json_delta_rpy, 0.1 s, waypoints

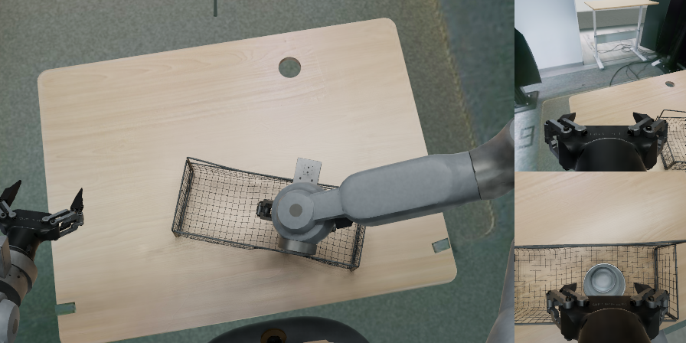R 336 -66 89, 17 -7 -98, -36 -93 0, 101. L 425 342 271, 78 -22 -59, -29 -96 -2, 102. Camera 101 50 1347, 26 -4 -97, -17 -99 0

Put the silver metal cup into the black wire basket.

{"right": {"position": {"x": 1.0, "y": 0.1, "z": 76.3}, "rotation": {"roll": 0.1, "pitch": -0.3, "yaw": 0.4}, "grip": 1.00}}
